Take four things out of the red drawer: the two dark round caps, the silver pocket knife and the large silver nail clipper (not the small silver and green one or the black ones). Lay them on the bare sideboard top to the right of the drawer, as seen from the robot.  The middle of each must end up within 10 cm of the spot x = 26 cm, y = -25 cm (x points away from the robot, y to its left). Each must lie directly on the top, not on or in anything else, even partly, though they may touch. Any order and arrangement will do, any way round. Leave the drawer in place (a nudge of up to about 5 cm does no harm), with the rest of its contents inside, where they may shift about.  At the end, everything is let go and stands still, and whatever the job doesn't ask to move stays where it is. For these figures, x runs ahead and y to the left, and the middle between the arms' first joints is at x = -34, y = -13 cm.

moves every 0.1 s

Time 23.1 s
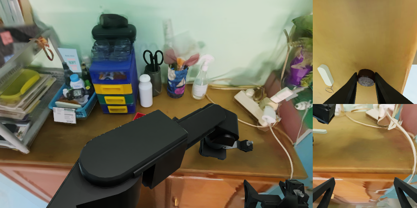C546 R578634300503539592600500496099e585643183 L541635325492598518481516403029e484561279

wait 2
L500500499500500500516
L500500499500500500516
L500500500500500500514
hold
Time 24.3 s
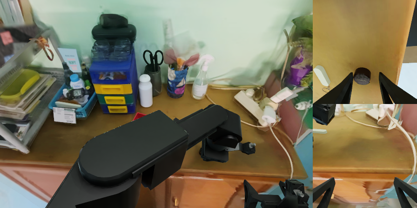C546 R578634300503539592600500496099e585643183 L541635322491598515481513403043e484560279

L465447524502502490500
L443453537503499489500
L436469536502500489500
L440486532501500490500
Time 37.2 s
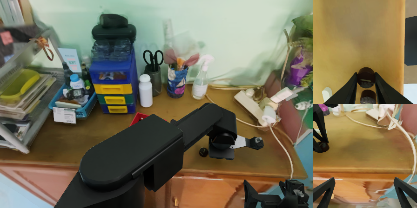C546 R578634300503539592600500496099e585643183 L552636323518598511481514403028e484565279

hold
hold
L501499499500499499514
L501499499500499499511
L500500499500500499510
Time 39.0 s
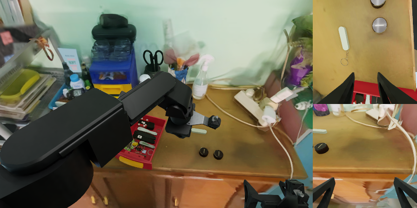C546 R578634300503539592600500496099e585643183 L519621336516597516468520407038e460555281

L444496528505500503500e477495497
L457499522503499499500
L461503519503500502500
L471501514
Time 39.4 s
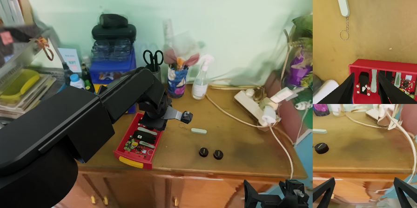C546 R578634300503539592600500496099e585643183 L504624343516597519466524409038e454554280

L475500512
L483496510
L487494508
L490493507
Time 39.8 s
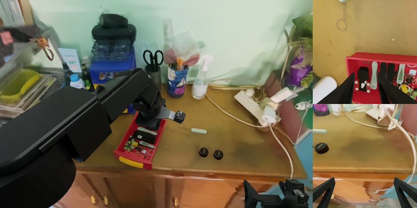C546 R578634300503539592600500496099e585643183 L501625345516597519467523409038e454554280

L492492506
L493492505
L493492505
L493492505
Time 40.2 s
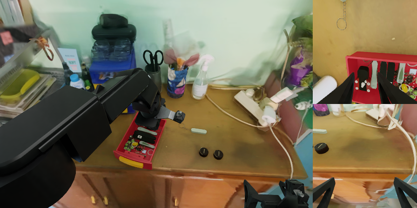C546 R578634300503539592600500496099e585643183 L500625345516597519467524409038e454554280

L493493505
L494492505
L495494504
L496496503
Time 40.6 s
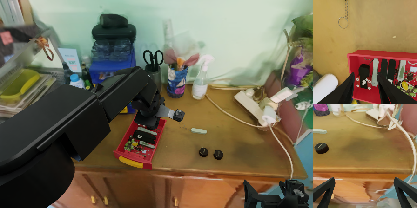C546 R578634300503539592600500496099e585643183 L500624345515597520467524409038e453553280

L496496503
L496497503
L496496503
L496496503
L496496503
L496496503
L496496503
L497497503
L497498502
L497498502
L498498502
L497497502
L497497502
L498497502
L498497502
L498497502
L497500500500499501472
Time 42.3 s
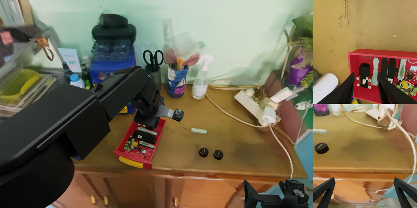C546 R578634300503539592600500496099e585643183 L499624346515597520467524409032e453553280

L496502498499499501472
L497504496498500501485
L498504497
L498505497
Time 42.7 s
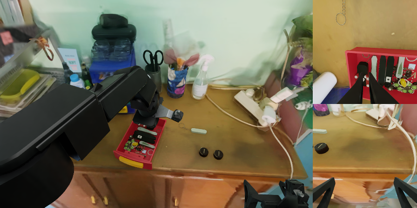C546 R578634300503539592600500496099e585643183 L498624345513597519467523408009e453553280

L498507496498499501500
L497508495497499501500e502500500
L499506496
L497507497
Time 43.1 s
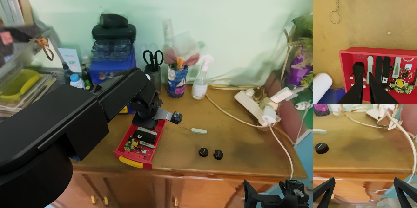C546 R578634300503539592600500496099e585643183 L497626344512598517467520408009e453553280

L501507496499500500500
L500507497
L500510495498500500500
L500512493
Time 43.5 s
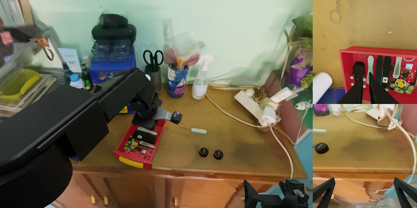C546 R578634300503539592600500496099e585643183 L497626344512598518468520408009e453553280

L500513493497501500500
L500513493497501500500e504502501
L499512495
L501509495
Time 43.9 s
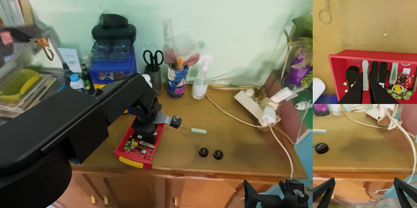C546 R578634300503539592600500496099e585643183 L497629342512598515468518407009e454554280

L501508496498500500500
L501511494
L501512494
L500514493497500501500
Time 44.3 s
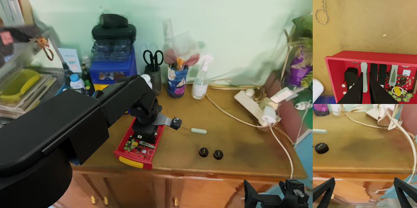C546 R578634300503539592600500496099e585643183 L497631341511598514468517407009e454555280

L501513492497501500500
L501512494
L501513494498500500500
L501514493
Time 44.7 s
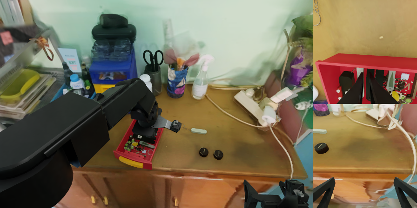C546 R578634300503539592600500496099e585643183 L497633340512599512468516407009e454556280

L501512493497500501500
L501509494e504501501
L501509495
L497509496
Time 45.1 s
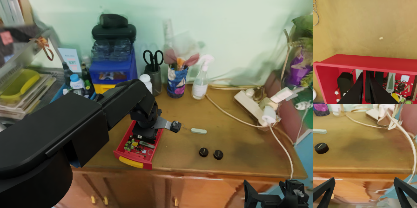C546 R578634300503539592600500496099e585643183 L497634340512599512468515406009e454556280

L498509496
L498509496
L498509496
L499509496
L498509496
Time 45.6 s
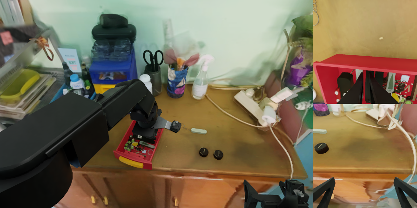C546 R578634300503539592600500496099e585643183 L497634340513599512468515406009e454556280

L498509496499501501518
L498509496499501501518
L499509494498501502511
L499510493
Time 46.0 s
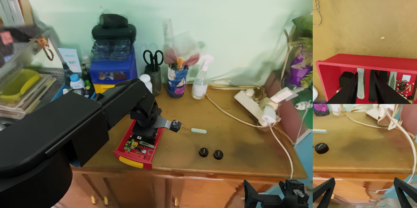C546 R578634300503539592600500496099e585643183 L497633340513598512468516406026e454556280

L499510494
L499510494
L499510494
L499498500501500501500
L499485507503500501500
L502485506
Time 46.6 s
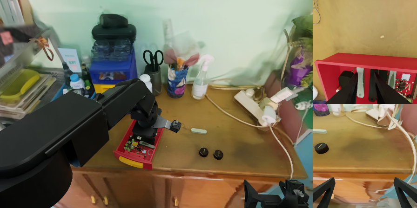C546 R578634300503539592600500496099e585643183 L497633340511598513468516407027e454555280

L502490504
L506495505502501497500
L509500506503502495500
L508503505502501496500
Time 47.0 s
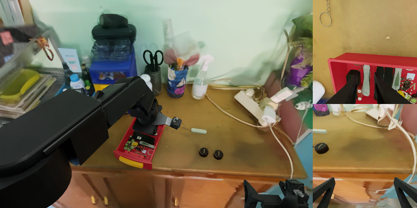C546 R578634300503539592600500496099e585643183 L498631342515598515468520407027e454554280

L508506502501501496500
L504509499
L502510495498501500500
L502510493
